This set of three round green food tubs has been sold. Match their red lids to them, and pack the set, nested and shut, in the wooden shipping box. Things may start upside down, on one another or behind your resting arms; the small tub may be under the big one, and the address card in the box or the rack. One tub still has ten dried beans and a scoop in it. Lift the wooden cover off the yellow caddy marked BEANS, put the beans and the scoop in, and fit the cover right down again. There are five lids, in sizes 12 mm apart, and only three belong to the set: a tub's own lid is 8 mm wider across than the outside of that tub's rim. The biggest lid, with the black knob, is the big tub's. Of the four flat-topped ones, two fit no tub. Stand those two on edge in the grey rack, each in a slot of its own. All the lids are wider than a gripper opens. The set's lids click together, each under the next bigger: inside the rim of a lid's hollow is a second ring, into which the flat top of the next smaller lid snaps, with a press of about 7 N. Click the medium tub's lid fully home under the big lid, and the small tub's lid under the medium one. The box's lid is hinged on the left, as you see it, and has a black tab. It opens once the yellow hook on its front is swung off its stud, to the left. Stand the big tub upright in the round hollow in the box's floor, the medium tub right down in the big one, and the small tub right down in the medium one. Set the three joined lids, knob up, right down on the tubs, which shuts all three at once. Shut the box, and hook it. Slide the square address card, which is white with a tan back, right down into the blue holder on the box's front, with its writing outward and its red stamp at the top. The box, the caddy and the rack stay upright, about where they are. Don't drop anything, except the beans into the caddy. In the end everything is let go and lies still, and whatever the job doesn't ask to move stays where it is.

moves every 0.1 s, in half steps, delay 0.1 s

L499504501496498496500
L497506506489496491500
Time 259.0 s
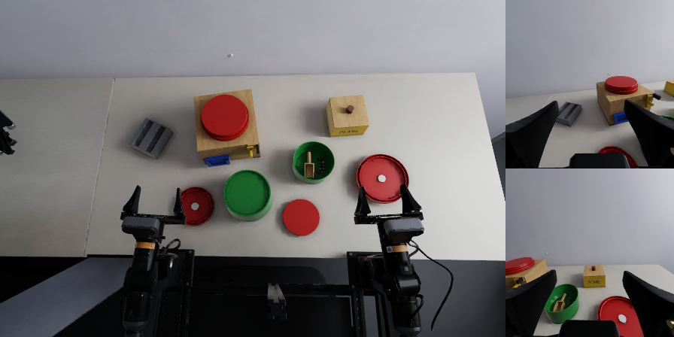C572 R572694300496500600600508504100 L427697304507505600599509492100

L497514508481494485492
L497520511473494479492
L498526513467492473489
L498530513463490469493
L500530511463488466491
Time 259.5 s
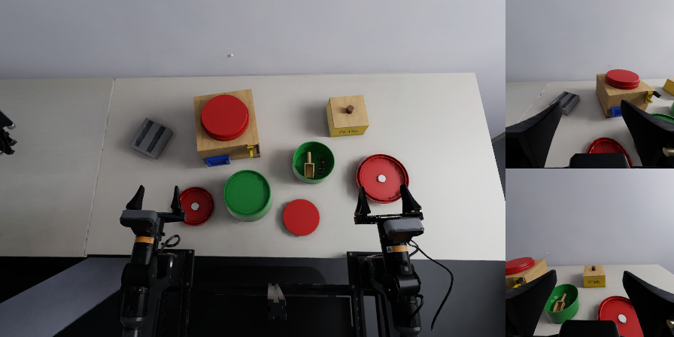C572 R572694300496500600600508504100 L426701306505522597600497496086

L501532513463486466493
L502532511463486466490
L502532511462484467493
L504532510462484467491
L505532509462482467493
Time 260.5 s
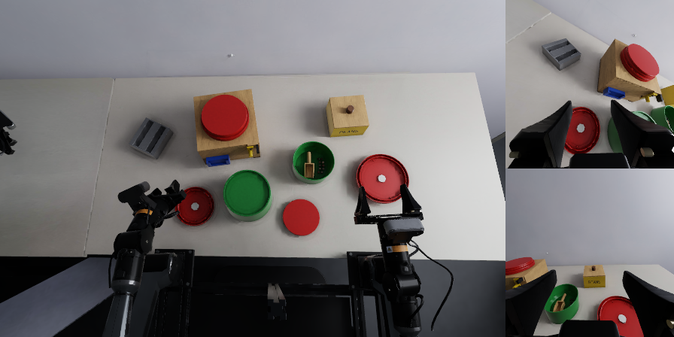C572 R572694300496500600600508504100 L427714309505564576589462526057

L511528509465478467493
L511528509465478467491
L511530509464478470493
L512530508464476470490
L514530506464476470493
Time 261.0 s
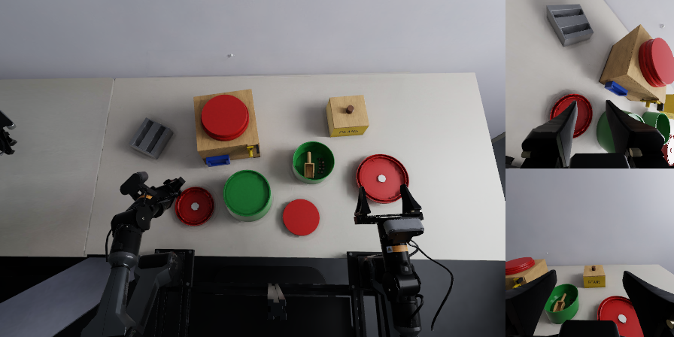C572 R572694300496500600600508504100 L429720311510580560575455548041

L514530506464474470494
L515530508464474470500
L515530508464474470500
L515530508464474470500
L515532508464474470500
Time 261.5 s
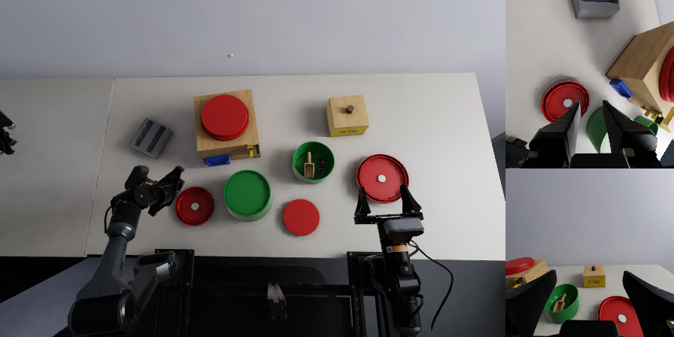C572 R572694300496500600600508504100 L432726313517590541557457570033

L517530506464474470500
L518530508463472472500
L520528506462472470500
L520528506462472470500
L520528506463472472500
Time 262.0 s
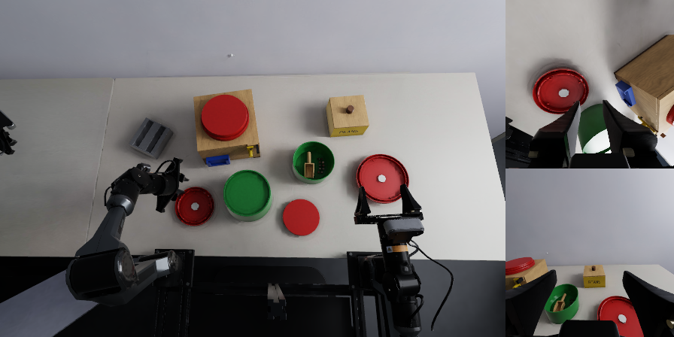C572 R572694300496500600600508504100 L434732315528593522536468588033

L518530508463472472500
L518530508463472472500
L518528508463472472500
L518526508464474473500
L515518505474480481500
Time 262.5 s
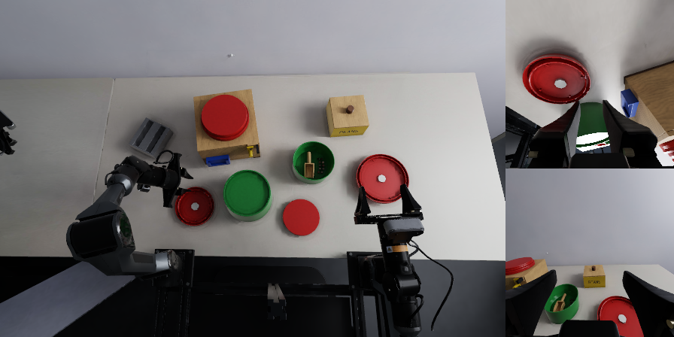C572 R572694300496500600600508504100 L437739317541591506515486598033

L513516502482486487500
L510516499488490490500
L508518500489492491500
L508518500490494493500
L507518502492494494500
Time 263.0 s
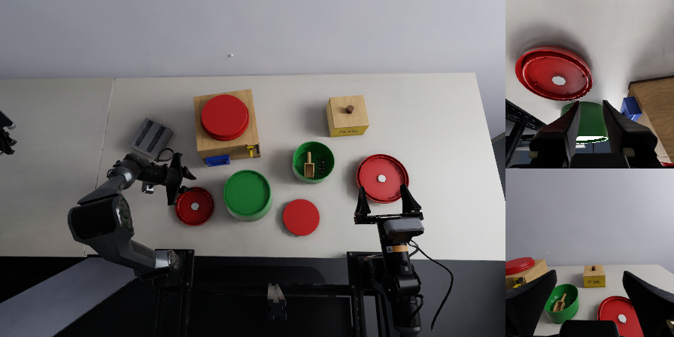C572 R572694300496500600600508504100 L439743317547588501507496600033

L506518503493494495500
L504514504496494496500
L504510504497496497500
L501506504
L500504503
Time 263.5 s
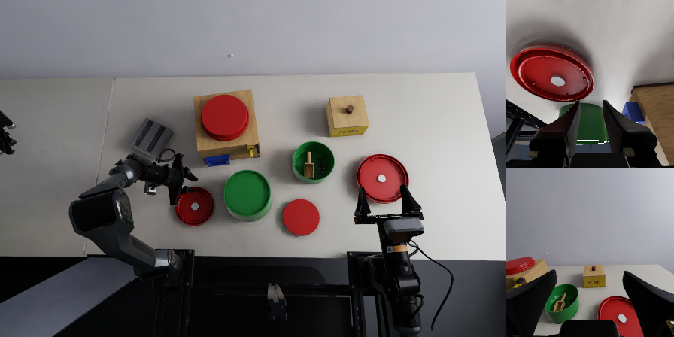C572 R572694300496500600600508504100 L440745317549587499504499600033

hold
hold
hold
hold
hold
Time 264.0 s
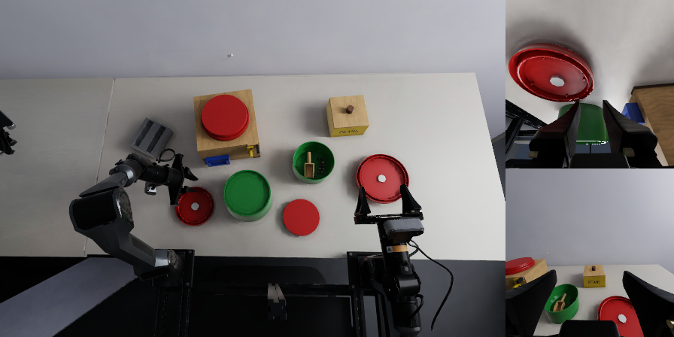C572 R572694300496500600600508504100 L440745317550587498503500600033

hold
L503512497
L506524497500498497500
L506532497
L507534493
L506530492
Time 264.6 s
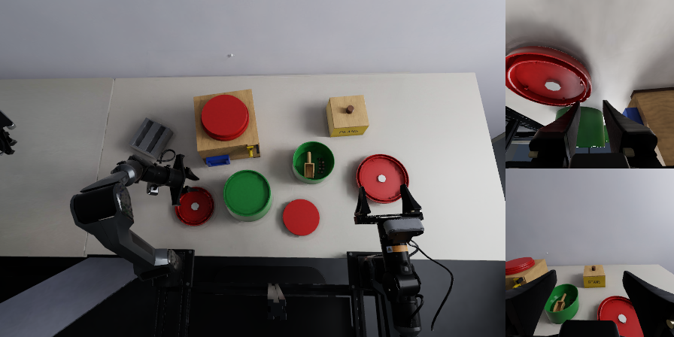C572 R572694300496500600600508504100 L440749318551586500502499600033

L505524490
L505520490
L506520492
L507520490
L507520490
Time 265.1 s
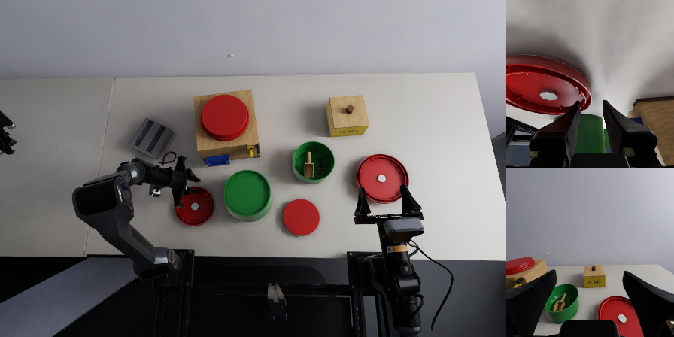C572 R572694300496500600600508504100 L440754318551586500502499600033

L505514490
L505508490
L506504489
L506502489
L505502487
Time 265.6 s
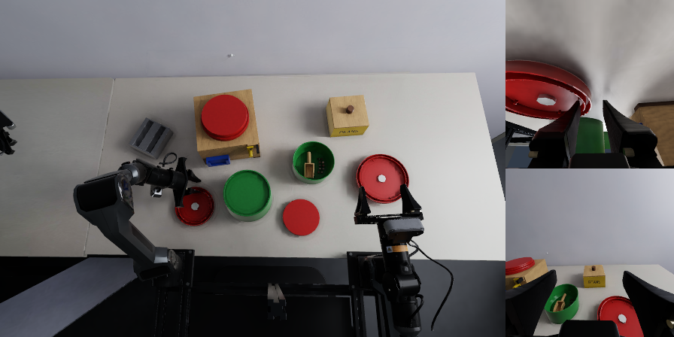C572 R572694300496500600600508504100 L440755318551586501501499600033

L505502490
L503500494
hold
hold
hold
L500500500500502500467
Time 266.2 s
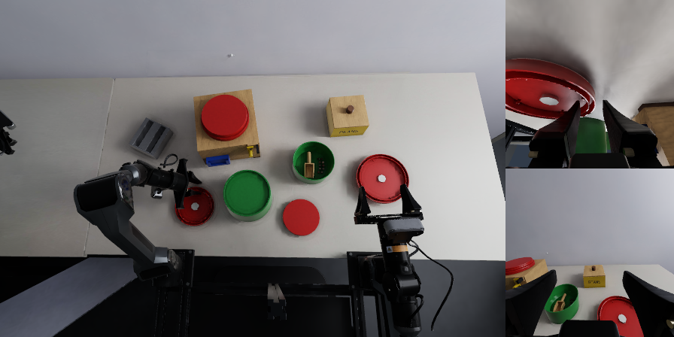C572 R572694300496500600600508504100 L441756317551586499502500600033

L499500499500502503467
L499498499500502503482
L499498499501502501488
L499500501501500501488
L499500501501500501488
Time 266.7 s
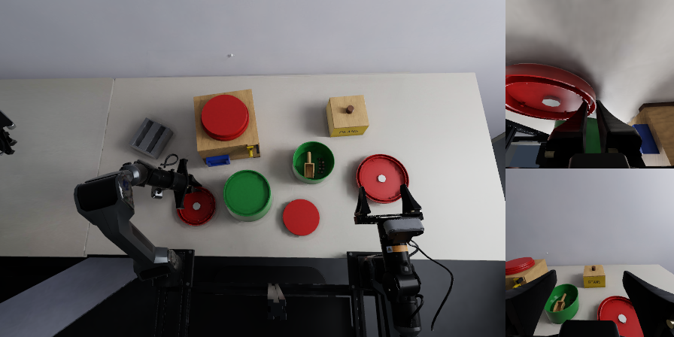C572 R572694300496500600600508504100 L441756317551586499502500600012

R498504504494500500495 L499480501
R498506510487500498495 L499460501
R498514518476498498489 L495440518510496502490
R496514522470498497491 L493426534517492501490
R496508517477498499495 L494442532514492501490
R498512521473500498487 L483450543520490504490
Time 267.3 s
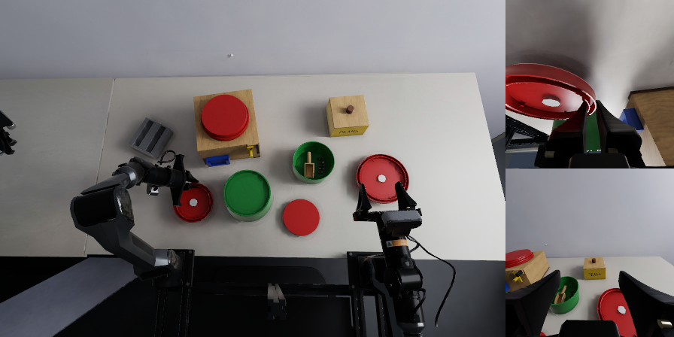C572 R571697302495514599600508504087 L439747321547588507501492600012

R499518525468500497488 L472452555527488508490
R499514523473500498495 L474460551525490507490
R500518524470500497488 L464460561529490511490
R502524528466500496488 L455458569533490516490
R502518523472500496495 L461464561529492514490
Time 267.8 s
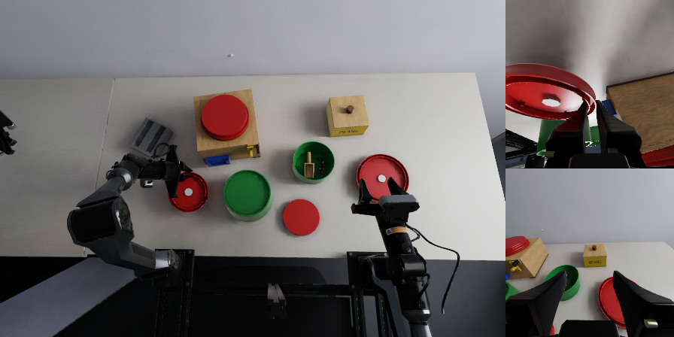C572 R571701306494533594600509503067 L435741328541589520498479598012

R503522524472500496488 L456462565532492517490
R503528527466500496488 L452458569535490520490
R503522524473502498494 L459462559529492517490
R505526526470502497488 L458460569532490520490
R505532528466502499488 L459458576533490521490
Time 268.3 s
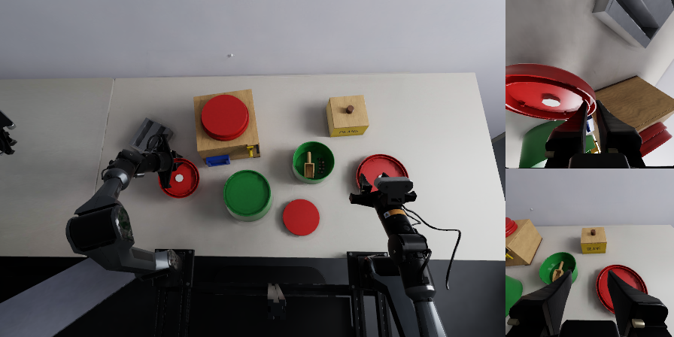C572 R572708311495555583600507501046 L427736339529588538499460592012

R503526521473500498495 L465462565529492517490
R503532521470500497492 L472458572532492520490
R503540524466500496492 L476456580534492523490
R505530520473500498500 L479462568530494518490
R506536521470500497500 L479456571532492520490
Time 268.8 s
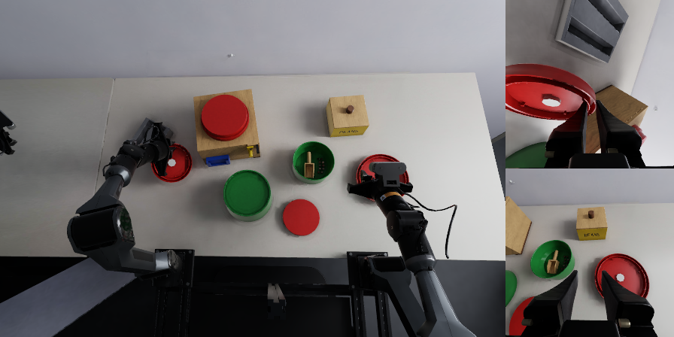C572 R572715315496571570600506500034 L422731350516583554502445583012

R506546521466500496500 L481452577532492523490
R506538519472500496500 L485460566526492517490
R509542516470502497500 L482454566528490518490
R511552517465502497500 L479448568529488522490
R508540514472502496500 L482456557525490518490
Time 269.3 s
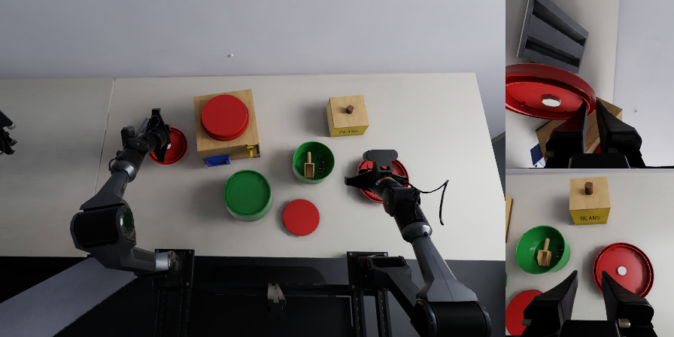C572 R573726319497587550600504499034 L420723363502572570509430571012

R511548512469502496500 L478448559527488521490
R514558512463502496500 L475442561529486525490
R511572512466502496500 L463440564530480532490
R511576509472502496500 L451444559528476537490
R508550506486502497500 L440460547523472536490
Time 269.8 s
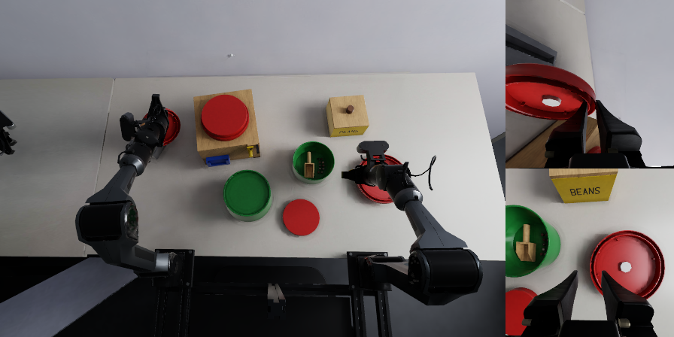C572 R574737320499595530600501497034 L416715373486558580516422560012

R507522510 L436472537518470538490
R505502512 L434484526513470540490
R504500510 L433492519508470541490
R504500507 L436500510503470538490
R504500507 L445502505501474534490
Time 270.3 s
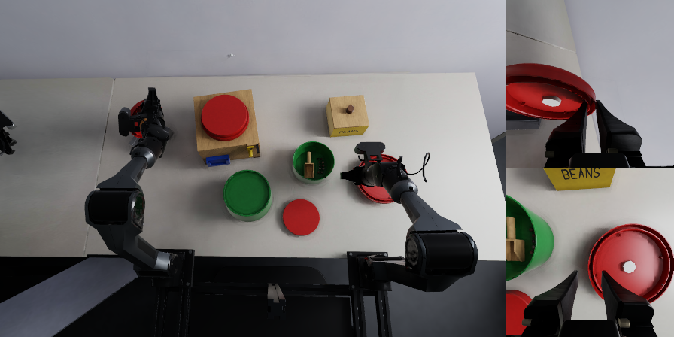C572 R575742320500597525600500497034 L404714379455543578527423558012

R503500506 L455502501500478527490
R503498506 L467504500501484518490
R501498504 L477506502501488513490
L481506503501492510490
L484506504502494509490
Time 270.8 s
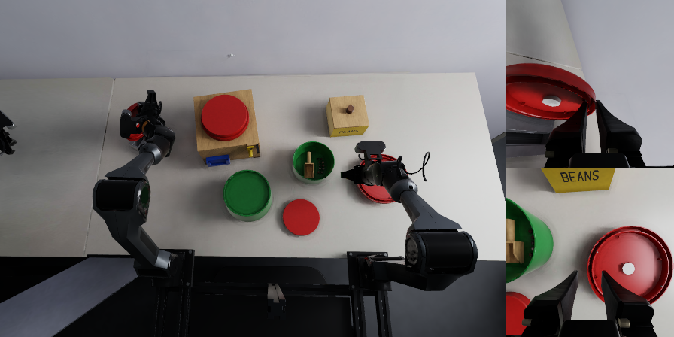C572 R575742321501597526600500497034 L398717378443538573531428562012

L486504505502494509490
L487504504502494509490
L489506502501494507490
L490500504503496506490
L493494504504496504490
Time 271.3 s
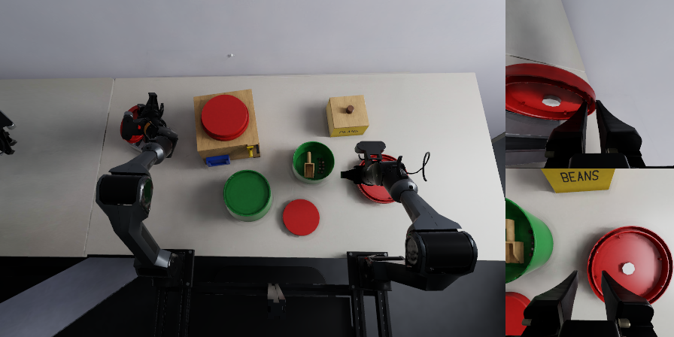C572 R575742321501597526600500497034 L397720378441537571532430564012

L493490504504498504490
L493490504
L493492504
L491492502
L493494501
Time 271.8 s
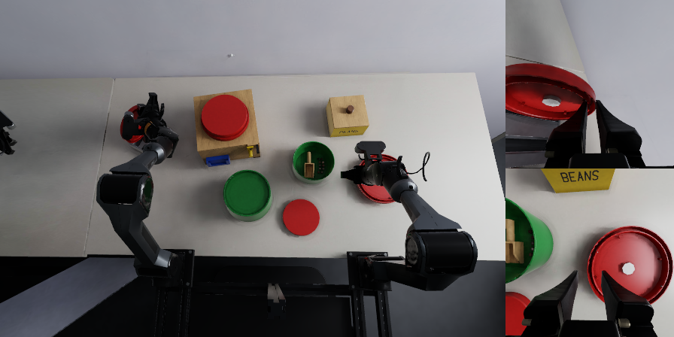C572 R575742321501597526600500497034 L397720378440536572533430563012

L494496503
L497496503
L497496503
hold
hold
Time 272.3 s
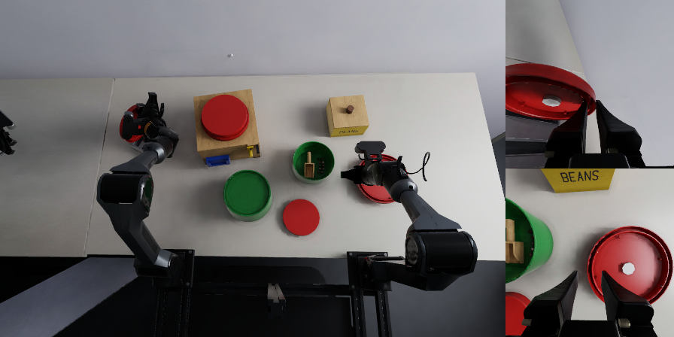C572 R575742321501597526600500497034 L397719378440535572533430563012

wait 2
L497504497499498499490
L495510494
L496510496
L497508494
L497506494
L497506494
L497506494
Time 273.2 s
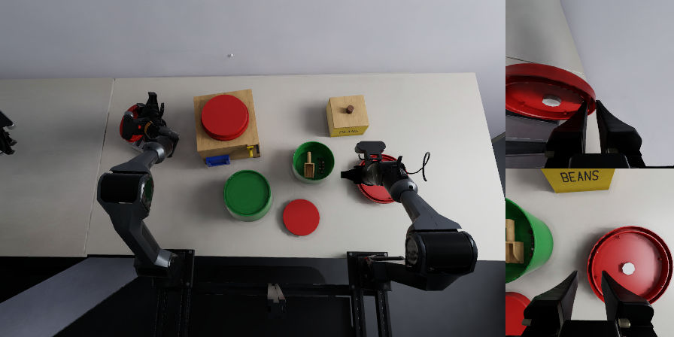C572 R575742321501597526600500497034 L397720378439535571533429563012

L497506494
L497506494
L497504497
L497502497
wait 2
L500504500
L500508500
L500512500
L499514501
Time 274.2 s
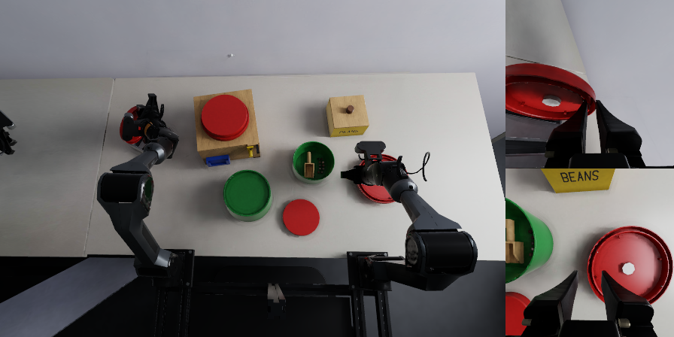C572 R575742321501597526600500497034 L396721377439536571532430563012

L499514501
L499514501
L500514500
L500516500
L500516500
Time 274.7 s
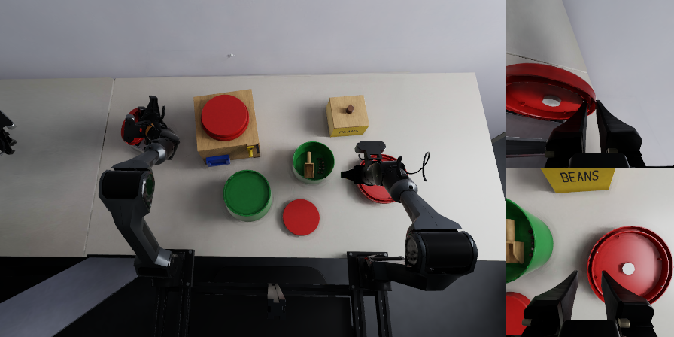C572 R575742321501597526600500497034 L396724377439536571532430563012

L500516500
L501516501
L500516500
L500518500
L501518501
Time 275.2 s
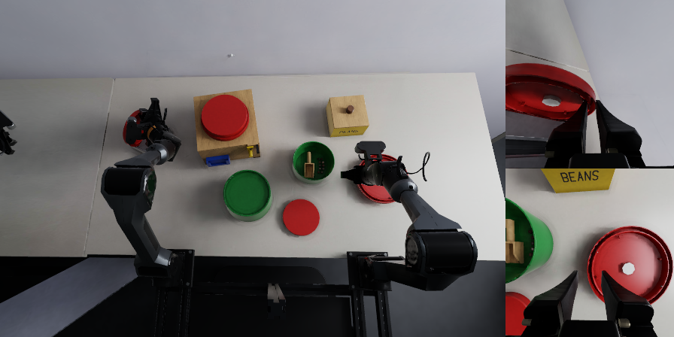C572 R575742321501597526600500497034 L396727377439536571532430563012

L501512501
L500504500
hold
hold
L500502500500500500514
L500502500499500499514
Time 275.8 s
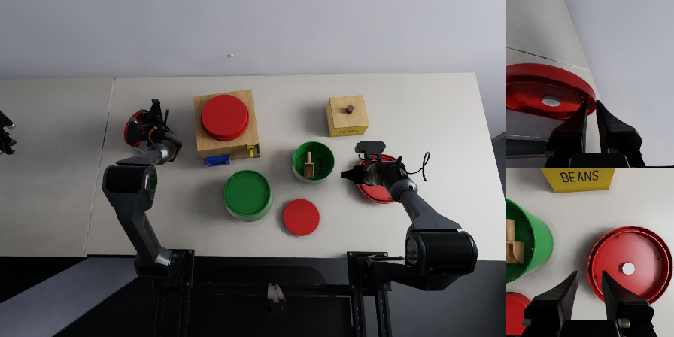C572 R575742321501597526600500497034 L396729377439536571533430563013

L500502500499500499510
hold
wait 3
R501512501
R501524501497500500500
R501532501
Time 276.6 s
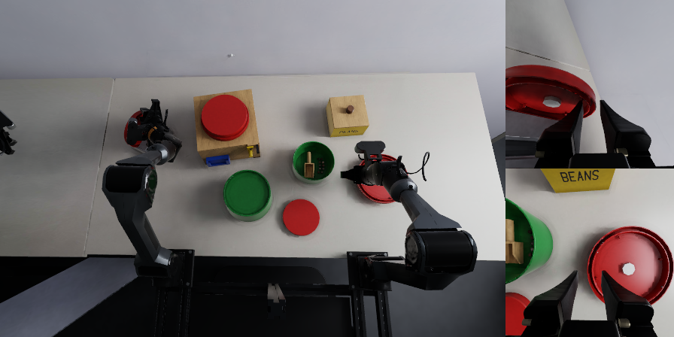C572 R575743321501597526600500497034 L396729377439536571532430563025

R501534499
R501532499
R502528493
R502524493
R502524493
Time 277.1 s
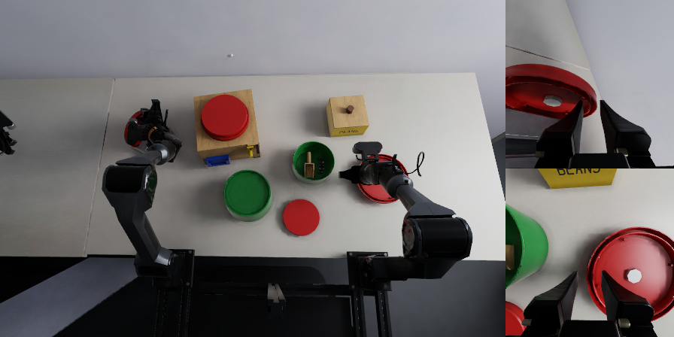C572 R575748323501597526600500497034 L396729377439536571532430563025

R500524492
R502524490
R502518490
R502512490
R502508490
